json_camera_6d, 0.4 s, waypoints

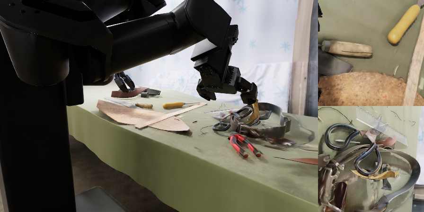R 216 -11 681, 41 41 81, 86 12 -50, 82. L -157 -85 1227, 56 83 0, -33 22 -92, 55. Camera 285, 0 -97 -23
{"right": {"position": [0.216, -0.011, 0.681], "rotation": [0.302, -0.905, 0.298, 0.859, 0.123, -0.497], "gripper": 0.082}, "left": {"position": [-0.157, -0.085, 1.227], "rotation": [0.759, -0.514, -0.400, -0.333, 0.223, -0.916], "gripper": 0.055}}

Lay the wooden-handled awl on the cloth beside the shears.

{"right": {"position": [0.216, -0.011, 0.681], "rotation": [0.302, -0.905, 0.298, 0.859, 0.123, -0.497], "gripper": 0.082}, "left": {"position": [-0.148, -0.080, 1.239], "rotation": [0.758, -0.470, -0.452, -0.407, 0.201, -0.891], "gripper": 0.050}}
